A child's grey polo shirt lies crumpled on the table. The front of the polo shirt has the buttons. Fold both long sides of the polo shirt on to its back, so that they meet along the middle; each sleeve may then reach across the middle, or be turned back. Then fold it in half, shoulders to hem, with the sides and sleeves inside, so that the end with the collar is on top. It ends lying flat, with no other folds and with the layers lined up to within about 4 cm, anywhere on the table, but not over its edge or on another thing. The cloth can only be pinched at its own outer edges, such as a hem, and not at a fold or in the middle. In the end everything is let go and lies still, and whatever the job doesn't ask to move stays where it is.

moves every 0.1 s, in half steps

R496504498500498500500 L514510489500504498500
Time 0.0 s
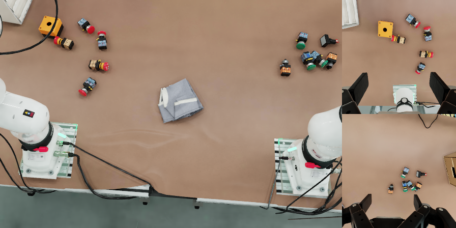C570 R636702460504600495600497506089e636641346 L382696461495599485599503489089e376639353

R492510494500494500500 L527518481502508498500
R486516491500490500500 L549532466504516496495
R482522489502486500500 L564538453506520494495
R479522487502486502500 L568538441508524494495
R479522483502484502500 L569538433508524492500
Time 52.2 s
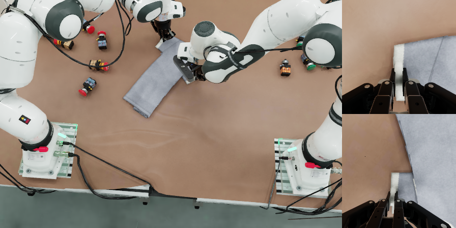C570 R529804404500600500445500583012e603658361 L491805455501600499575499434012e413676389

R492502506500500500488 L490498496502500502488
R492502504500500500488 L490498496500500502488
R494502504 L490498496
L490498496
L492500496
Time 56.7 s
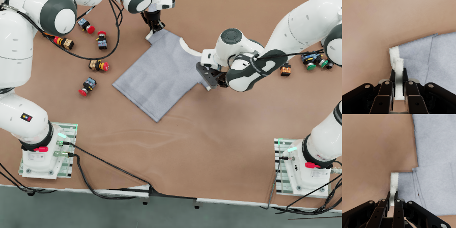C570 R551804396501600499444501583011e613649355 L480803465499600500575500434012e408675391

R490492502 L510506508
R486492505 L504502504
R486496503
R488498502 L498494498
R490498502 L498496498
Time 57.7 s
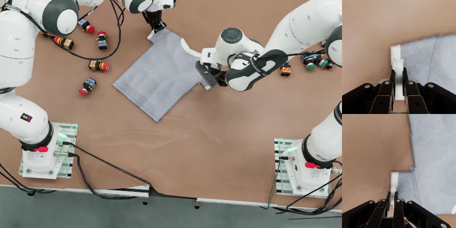C570 R550803397499600500445499583011e613649354 L481804466500600500575500434012e409677392

L498496496
R500504498 L498496496
R500504498 L496496496
R502504500 L496496496
R502504500 L496496496
L498496496
L498498494
L498498494
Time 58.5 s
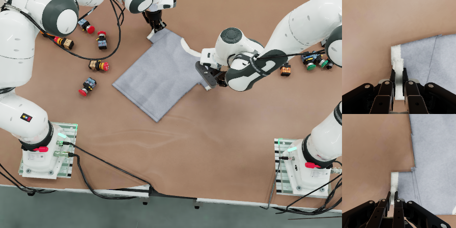C570 R550803397500600500444500583011e613649354 L481804466500600500575500433012e409676392

L498500496
hold
hold
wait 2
L506474494
L512448490
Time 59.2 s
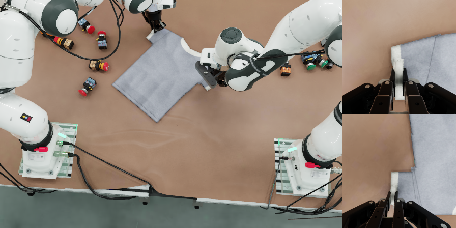C570 R550803397500600500444500583011e613649354 L481803466500600500575500433012e409676392

L519422481
L521406473
L525398467
L528402461
L530408459496496498490
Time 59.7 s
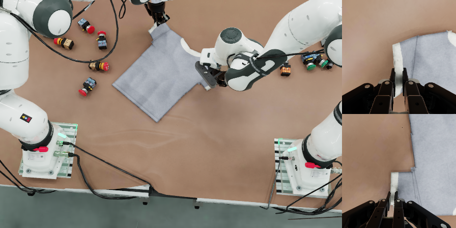C570 R550803397500600500445500583011e613649354 L485787464500600502574502432012e408668386

L534416457496496498490
L527444465496496498490
L529446465494496498490
L532442463494496498490
L538432460494496498490
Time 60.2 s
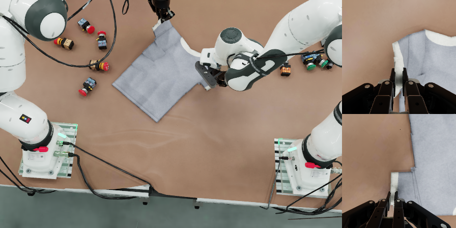C570 R550803397500600500445500583011e613649354 L490773457500600502574501432012e407662381

L531444469496496498490
L543446464
L552450458496496498490
L564450449494496498490
L552464460494496498490
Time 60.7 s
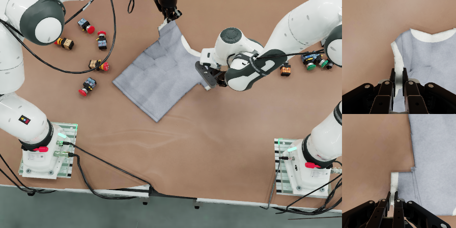C570 R550803397500600500445500583011e613649354 L498763450499600502574502432012e408659376

L558474458492496496490
L564482453490496492490
L572486447488496491490
L570516449483496485490
L566544455479496481490
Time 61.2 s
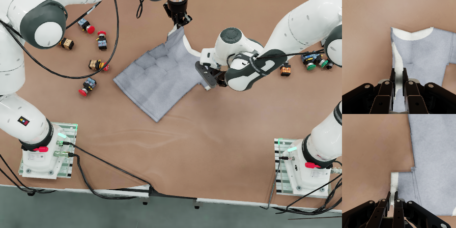C570 R550803397500600500445500583011e613649354 L507761439503600498574496433012e410659374

L557562468479496479490
L543588486479498477490
L532600499477500475490
L522606509477500473490
L511604520481498477490
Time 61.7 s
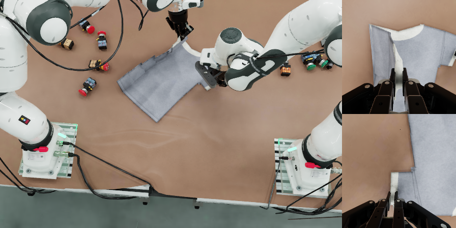C570 R550803397500600500445500583011e613649354 L511776435513598487573482434012e411664380

L503598526483498479490
L507572522487498483490
L509560520489498484490
L511552518491500484490
L515540515491500486490
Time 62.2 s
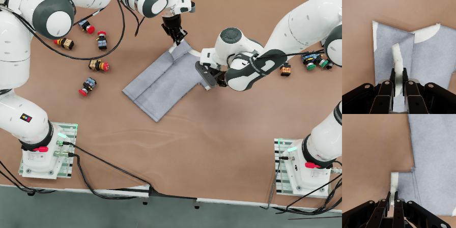C570 R550803397500600500445500583011e613649354 L507790439518597482572475436012e410670386

L517534513493500486490
R490476508504498494490 L520520509494498488526
R481452517510496490490 L524510507496498488526
R471426525513494483490 L524504507496498488526
R469408533517492481490 L524502507496498488516
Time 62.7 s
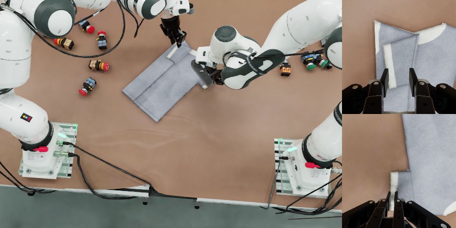C570 R546799398503600502444500583011e612648352 L507793440519596481572473436036e410671388

R474396537519490479490 L522502505496498490500
R489418530515492483490 L520504505496498490500
R491422532513492485490 L518504505496500492500
R489422534511490486490 L514506507496500494500
R484416539509488486490 L510504508
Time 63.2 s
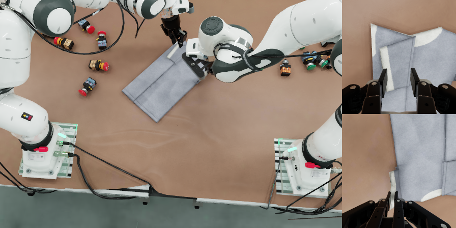C570 R540785403510599510440498580011e612645346 L508793440523595480571469437038e409673389

R487430531507490488490 L508502506
R478412539507484488490 L498474508
R472396545509480486490 L489448512
R451388564509476486490 L455426534504500508511
R433388579507476488490 L420412553509502516511
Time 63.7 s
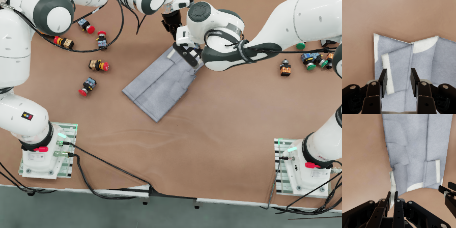C570 R532769411514598515433498575011e611645345 L509789444525595480571468438043e408673390

R429418583508478492490 L402414558513502519521
R427452583506482496490 L394420558515502521511
R427486581506484496490 L396432554515502525510
R451508562502488496490 L417456533513502521500e493458466
R456536556506490500490 L419460533513504523511
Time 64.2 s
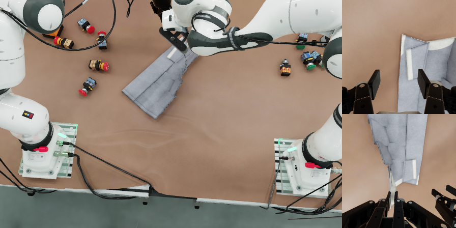C570 R519759422512597521428494569011e607648349 L497777456520597485573475437059e403667388

R462554554510492506490 L417460537515504523511
R460566554516494511490 L412452546515502525510
R472552543512498509490 L425456535513502523500
R485564527512500511490 L422452539513502523511
R497574518515502513490 L418448543515502523511
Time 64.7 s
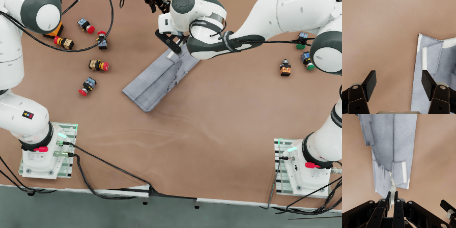C570 R513769428504596528427483566011e603653355 L488771463514598490574482435075e402664386

R504588512517504515490 L408444550517502525511
R510570504512502511490 L421452537513502523500
R518568495508504510490 L411452522513502521509
R522562491506506508490 L400452510513502521509
R526562489504508510490 L388452505513502523508
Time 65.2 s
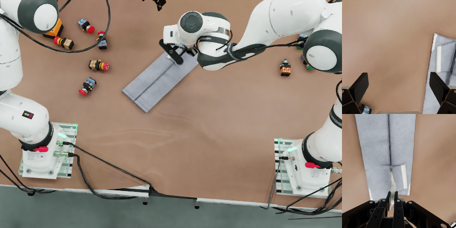C570 R513782428497594534432473568011e602655357 L479765470509600495575490434089e400661384

R525558487502508508490 L377458477511500522500
R526554489502508506490 L374466451509500518500
R524548491502506506490 L373472431507500516500
R516534495 L399478440507500514500
R514526497 L405480436506500510500
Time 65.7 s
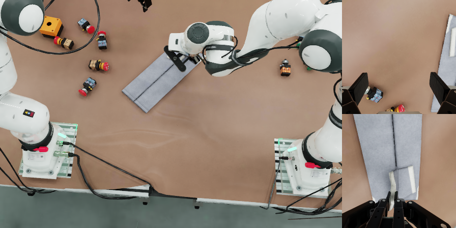C570 R516790425494594535437470571011e601657358 L464762465503600497575496434089e394653376

R512520500502500502490 L407480430506500508500
R510518500 L403482422506498506500
R510516500 L417482435506498504500
R510512502502500500525 L415480431506498504500
R508510502502500500525 L411480428504498504500
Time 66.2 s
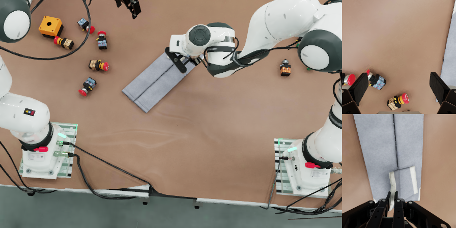C570 R517792425493593535438468572017e600657358 L453762456501600498574497433089e390646367

R508508504502500498525 L405480420504496504500
R506508502502500498514 L421480435504496504500
R504506502 L417480431506496504500
L415480427506498502500
L417482431506498502500
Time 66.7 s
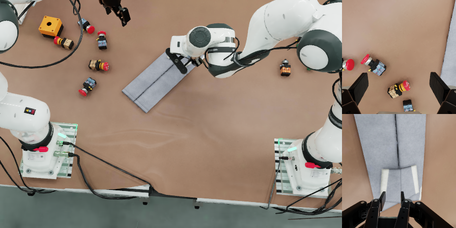C570 R518793425494593536438468571036e600657358 L443761446501600497574497433089e386641356

L413482432506496502500
L413480432506496504500
R506474494 L422480441504496502500
R511452488 L434482451504496502500
R518452491494516506500 L446482464506496502500
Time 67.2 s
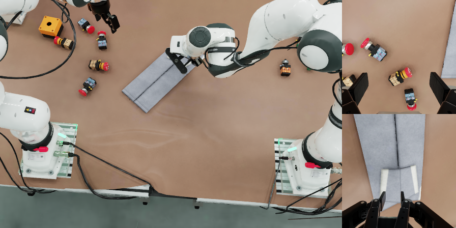C570 R517792425493593536438468572036e600657358 L434760438501600497574498433089e384638346

R524456493488530510500 L457486472506496502500
R534468497485542513500 L467488477506496502500
R542482500483546513500 L471488481
R544490504481548513500 L473488485
R544496504479550515500 L473486485
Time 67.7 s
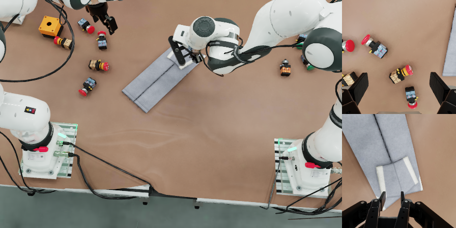C570 R520789427493595531458469585036e603656358 L432760436500600498574499433089e383637343

R542496504479550515500 L473486485
R538498504479550515500 L477486487
R534498503479550517500 L484486491
R532500503479550517500 L494488494
R530502503479548517496 L502494496
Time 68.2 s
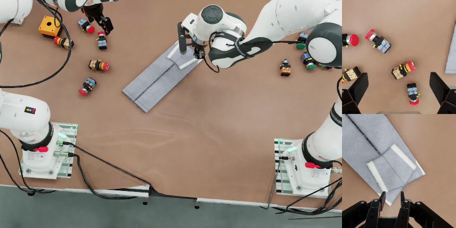C570 R527791431492597522493477597036e606656360 L428758435500600500575501434089e382637339

R528504505479548519500 L506500500
R526506505479548519495 L506504502
R522508505479548519500 L506506504
R514506501485534515500 L504506504
R508508500485530515500 L504506506
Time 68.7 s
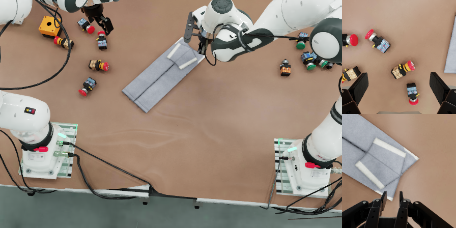C570 R533792435489598516522487597031e609656362 L428758434500600501575501434089e382637338

R504508498487528515500 L504506506
R504508498487528515500 L504506506
R506506500487528515500 L504506504
R506506500487528515500 L504506504
R504504500489522512500 L504504504
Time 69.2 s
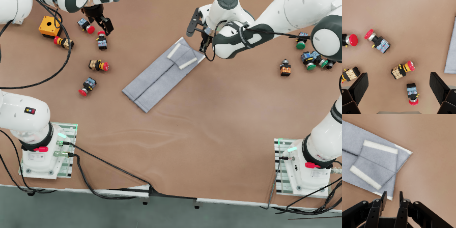C570 R535793436486598513537493593031e611656364 L429758434500600500575501434089e382637338

R502504498489518512500 L502500504
R498502494490512510500 L502498504
R496502492492510508500 L502496504
R494500492494508508500 L500496502
R494500490494506506500
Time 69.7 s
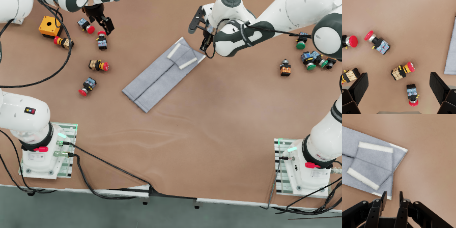C570 R537793437484598511545497589031e612657365 L429759435500600501575500434089e382637339

R494500490494504506500
R494500490494504506500
R496500494496502504500
hold
hold
